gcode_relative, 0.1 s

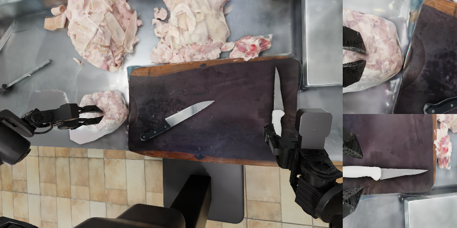R 252 -362 122, 37 -1 -93, -2 -100 0, 51. L 296 296 84, 6 -24 -97, -98 -20 -1, 14. Camera 300 -219 750, -1 30 -95, -2 -95 -30

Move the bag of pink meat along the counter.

T1 G91 G1 X0.0 Y0.0 Z0.0 A0.0 B0.0 C0.0 S52.3
T2 G91 G1 X1.9 Y-0.1 Z0.9 A0.1 B-0.6 C-0.3 S0.0
